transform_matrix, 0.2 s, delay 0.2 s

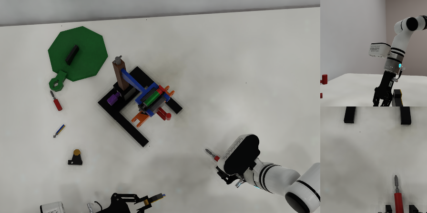R 252 -185 18, 30 28 -91, 68 -74 0, 30. L 168 26 126, 30 -94 -14, -95 -29 -6, 12. Camera 111 -3 1038, 29 -3 -96, -9 -100 0
right matrix: 0.672 0.675 0.305 0.252 0.617 -0.738 0.275 -0.185 0.411 0.003 -0.912 0.018; gripper: 0.030
left matrix: -0.010 -0.954 0.300 0.168 -0.152 -0.295 -0.943 0.026 0.988 -0.055 -0.142 0.126; gripper: 0.012

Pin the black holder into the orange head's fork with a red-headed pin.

right matrix: 0.667 0.681 0.304 0.253 0.623 -0.733 0.275 -0.183 0.410 0.006 -0.912 0.014; gripper: 0.000
left matrix: -0.008 -0.954 0.299 0.168 -0.152 -0.294 -0.944 0.025 0.988 -0.053 -0.143 0.126; gripper: 0.000
